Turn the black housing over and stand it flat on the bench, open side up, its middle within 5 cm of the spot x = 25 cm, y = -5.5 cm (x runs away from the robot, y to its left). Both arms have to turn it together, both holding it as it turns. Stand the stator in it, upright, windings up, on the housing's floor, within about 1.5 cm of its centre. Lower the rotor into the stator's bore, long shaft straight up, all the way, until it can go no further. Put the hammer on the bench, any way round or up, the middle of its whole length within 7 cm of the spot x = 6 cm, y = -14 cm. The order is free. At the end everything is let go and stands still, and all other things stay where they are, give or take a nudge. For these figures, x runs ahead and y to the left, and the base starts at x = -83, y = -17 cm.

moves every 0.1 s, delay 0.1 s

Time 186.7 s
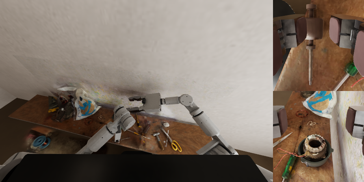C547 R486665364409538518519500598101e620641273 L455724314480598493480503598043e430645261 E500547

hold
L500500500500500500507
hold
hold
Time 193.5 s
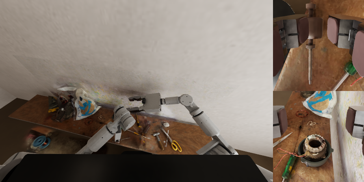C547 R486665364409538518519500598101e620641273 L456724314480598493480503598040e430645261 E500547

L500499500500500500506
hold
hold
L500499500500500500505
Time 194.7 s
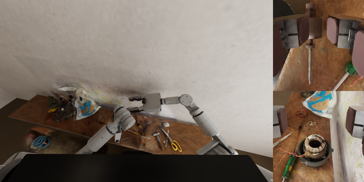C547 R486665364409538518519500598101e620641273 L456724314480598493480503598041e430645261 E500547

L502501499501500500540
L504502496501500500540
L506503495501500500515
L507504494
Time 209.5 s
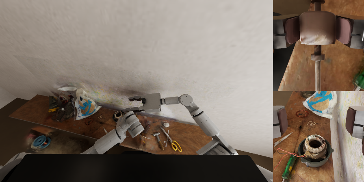C547 R486666364409538518519500598101e620641273 L454730313466594496486500599043e435643260 E500547

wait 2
R500502500500500499500 L498495510501500495500
R500504500499500497500 L496491519502500491500
R500506501499500495494 L492486529503499487500
R500506501500499494494 L491483536503499483500
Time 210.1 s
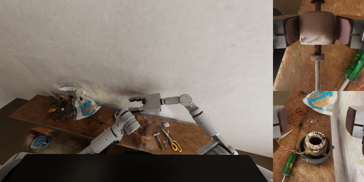C547 R486668364411541518520500598096e619641274 L454727318476597497487500599043e430645261 E500547

R500506500499499494496 L489481540504499481500
R500507501499500494500 L488480541504499481500e457503516
R500507501499499493500 L489481540504498481500e456501516
R500507500499499493500 L488481541505499482500
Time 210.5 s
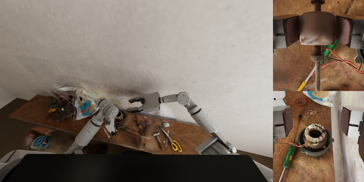C547 R486671364415549516519500598087e618639278 L451720333504600501486499599043e416647265 E500547

R500506501500500493491 L492482537504499482500
R501508500499499493493 L493483534503498481500
R500507500499499494500 L495485531504498481500
R500506502499500494495 L495487528504499481500
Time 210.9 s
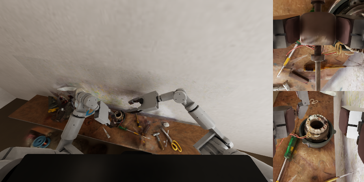C547 R486674364419558514517500599080e617636283 L449714346528596506485498599043e405646268 E500547

R500508501499500493495 L498489524504499481500
R500507501500499493500 L499490523503498482500
R498507501500499494493 L502492519503499482500
R496507501499499494500e482495507 L503492518504499481500
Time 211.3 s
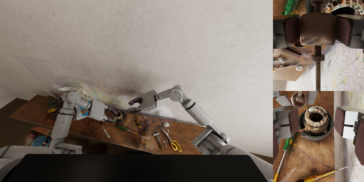C547 R487678365426566513517500599061e613633288 L450709358557582512484497599044e397646268 E500547

R493507501499499495506e479496506 L504493515503498481500
R487504501499500497500 L505494514503498481500
R485505502500500498506 L505494515503499481500
R481505502 L505494514503499481500e490492513
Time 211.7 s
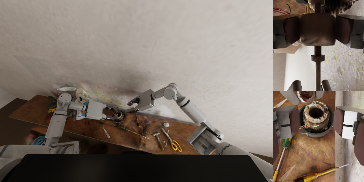C547 R483681365430571512516500599061e606631291 L453706364577561516482496598043e391645268 E500547

R479506502 L504497513502499484505e492492514
R477505502 L504501511501499487500
R477505502 L502506507501499493500
R476505502 L500510504500499497500
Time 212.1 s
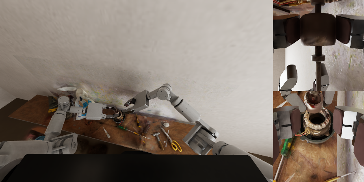C547 R475684366431571511516500599059e600629293 L455706368588543518481497598044e387642273 E500547

R479504502 L500511501
R481503502 L500510501
R487502502 L500506500
R492501501 L500502500
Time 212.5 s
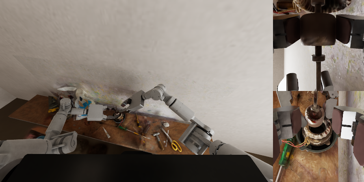C547 R467686367431571511516500599059e594627294 L455711368589542518481498598044e386641275 E500547

R497500500
Re502496504
Re502496504
hold
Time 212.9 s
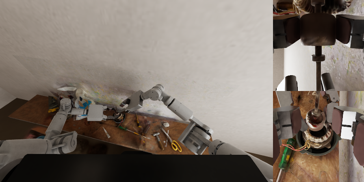C547 R464686366431571511515500599060e593627295 L455711368589542518481498598044e386641275 E500547

hold
hold
hold
hold
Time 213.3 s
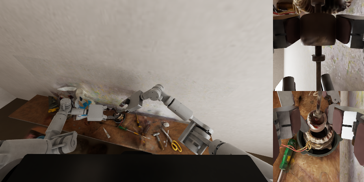C547 R464686366430571511515500599061e593626295 L455711368589542518481498598044e386641275 E500547

hold
hold
hold
hold
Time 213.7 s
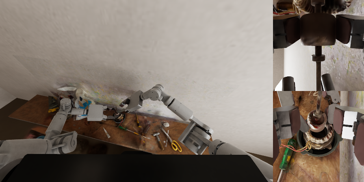C547 R464686366430571511515500599062e593626295 L455711369589542518481498598044e386641275 E500547

hold
hold
hold
hold
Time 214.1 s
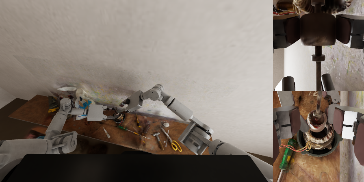C547 R464686366430571511515500599061e593626295 L455711369589542518481498598044e386641275 E500547

hold
hold
hold
hold
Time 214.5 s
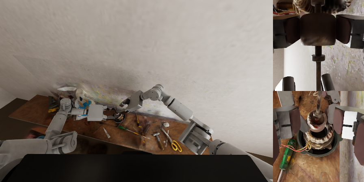C547 R464686366430571511515500599060e593626295 L455711369589542518481498598044e386641275 E500547

hold
hold
hold
hold
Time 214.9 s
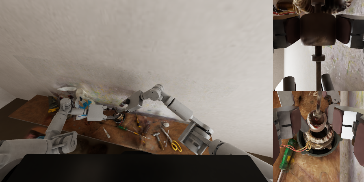C547 R464686366431571511515500599059e593626295 L455711369589542518481498598044e386641275 E500547

R500500500500500499505
hold
hold
hold
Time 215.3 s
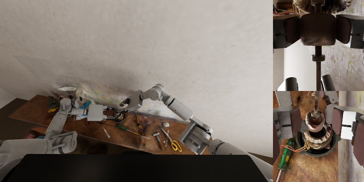C547 R464685367431571511516500599060e593626295 L455711369589542518481498598044e386641275 E500547

hold
hold
hold
hold
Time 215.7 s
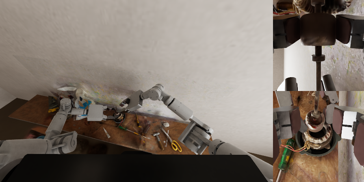C547 R464685367431571511516500599061e593626295 L455711369589542518481498598044e386641275 E500547

hold
hold
hold
hold
